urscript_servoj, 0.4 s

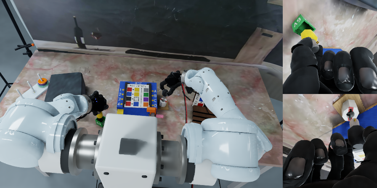R joints -60 -53 56 -83 -50 -29 30, 488 -138 121, -30 35 -89, -91 -38 15, 25, tips -29 -121 202, -5 -158 189, -7 -127 124, 12 -123 117, 18 -112 91. L joints 94 -25 -57 -127 77 -2 -27, 339 188 111, 0 -2 -100, 90 -44 1, 14, tips -2 133 207, 11 146 193, 4 121 123, 13 120 110, 28 119 94. Camera -191 -32 915, 64 2 -77, 7 -100 3
servoj([-1.0496, -0.9215, 0.9737, -1.4503, -0.8767, -0.5057, 0.5266]) # right
rq_move(188) # right
set_thumb([-0.029, -0.121, 0.202]) # right
set_index([-0.005, -0.158, 0.189]) # right
set_middle([-0.007, -0.127, 0.124]) # right
set_ring([0.012, -0.123, 0.117]) # right
set_little([0.018, -0.112, 0.091]) # right
servoj([1.6379, -0.4345, -0.9873, -2.2151, 1.3377, -0.0428, -0.4750]) # left
rq_move(216) # left
set_thumb([-0.002, 0.133, 0.207]) # left
set_index([0.011, 0.146, 0.193]) # left
set_middle([0.004, 0.121, 0.123]) # left
set_ring([0.013, 0.120, 0.110]) # left
set_little([0.028, 0.119, 0.094]) # left

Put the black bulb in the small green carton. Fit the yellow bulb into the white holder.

servoj([-0.8842, -0.9987, 0.9478, -1.5455, -0.5644, -0.4053, 1.0234]) # right
rq_move(255) # right
set_thumb([-0.030, -0.122, 0.202]) # right
set_index([-0.006, -0.159, 0.189]) # right
servoj([1.8699, 0.1870, -0.9832, -2.1848, 1.2085, 0.1699, 0.2487]) # left
rq_move(255) # left
